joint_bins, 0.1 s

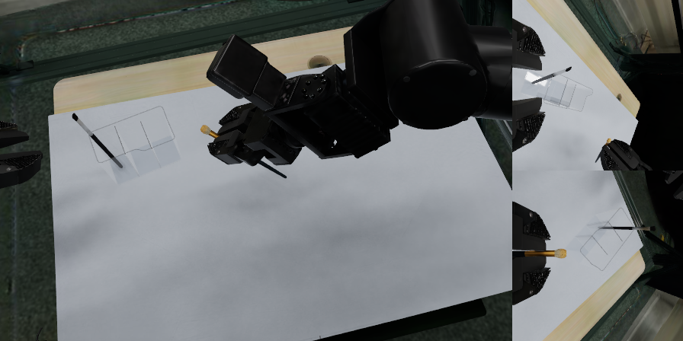R joints -94 -42 87 -113 -105 49 -26, 477 15 152, 42 49 -76, 81 -58 8, 7. L joints -30 66 -15 -99 45 41 -60, 510 288 176, 36 -76 -55, -86 -50 12, 34. Camera 169 34 718, 40 -9 -91, -22 -98 0

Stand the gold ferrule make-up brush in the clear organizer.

142 128 120 121 143 110 122 0 128 128 128 128 128 128 128 106
